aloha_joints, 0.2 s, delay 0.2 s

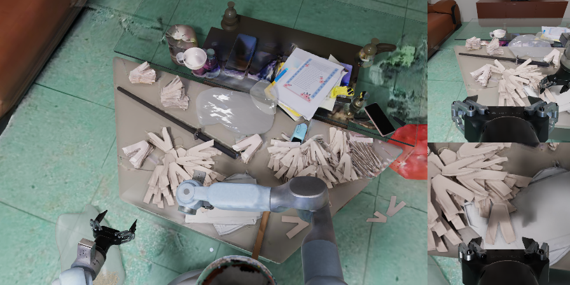R joints 5 86 -71 82 147 9 76, 397 98 63, 16 -4 -99, -22 -97 0, 84. L joints 111 -77 -72 -135 -17 33 39, 300 342 253, 79 -19 -59, -25 -97 -3, 103. Camera 44 35 1409, 42 1 -91, 3 -100 0
[1.935, -1.345, -1.263, -2.360, -0.296, 0.573, 0.681, 1.00, 0.086, 1.503, -1.242, 1.431, 2.562, 0.164, 1.330, 0.81]

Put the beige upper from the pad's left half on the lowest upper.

[1.935, -1.345, -1.263, -2.360, -0.296, 0.573, 0.681, 1.00, 0.061, 1.526, -1.260, 1.319, 2.551, 0.098, 1.260, 0.81]
